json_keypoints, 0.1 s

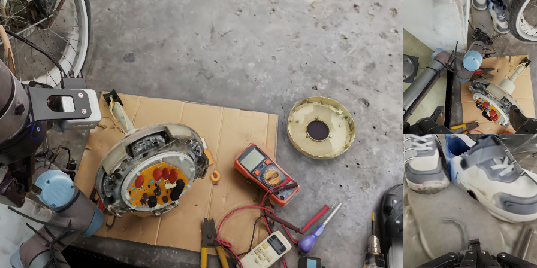R 453 601 15, 17 70 -70, 97 -24 0, 0. L 410 281 533, 2 9 -100, 98 18 4, 88. Camera 338 9 1035, 36 16 -92, 40 -92 0
{"right": {"points": [432.0, 517.3, 98.0, 442.9, 603.4, 14.5, 462.3, 598.7, 14.6]}, "left": {"points": [407.3, 270.2, 652.9, 462.5, 290.4, 535.3, 356.7, 271.2, 531.5]}}

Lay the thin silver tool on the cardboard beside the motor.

{"right": {"points": [429.2, 520.6, 104.1, 436.9, 604.3, 17.8, 456.9, 600.0, 17.8]}, "left": {"points": [407.2, 270.1, 652.9, 462.3, 290.3, 535.3, 356.9, 271.1, 531.6]}}
